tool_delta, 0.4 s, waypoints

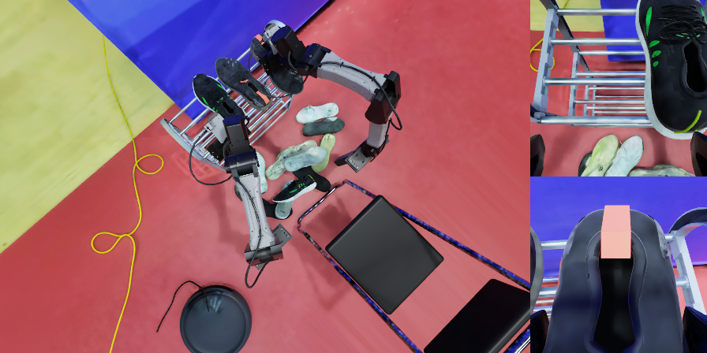R 20 820 515, -46 69 56, 76 -2 65, 90. L -145 768 190, -47 75 47, 71 0 71, 98. Camera 1432, 0 100 6, 100 0 0

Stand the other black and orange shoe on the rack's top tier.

R522490532506502497461 L500501501501499500501
